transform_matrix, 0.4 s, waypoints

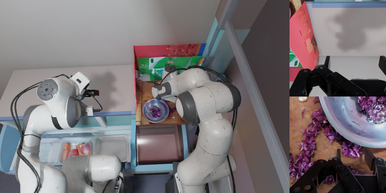R 512 -129 52, -2 0 -100, 38 93 -1, 48. L 345 314 405, 48 0 -88, -3 100 -2, 87. Camera -102 -1 1136, 51 2 -86, 0 -100 -2
right matrix: -0.927 0.375 -0.017 0.512 0.375 0.927 0.000 -0.129 0.016 -0.007 -1.000 0.052; gripper: 0.048
left matrix: -0.876 -0.034 0.481 0.345 -0.038 0.999 0.002 0.314 -0.481 -0.017 -0.877 0.405; gripper: 0.087

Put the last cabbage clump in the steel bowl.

right matrix: -0.927 0.376 0.000 0.517 0.376 0.927 0.006 -0.127 0.002 0.005 -1.000 0.025
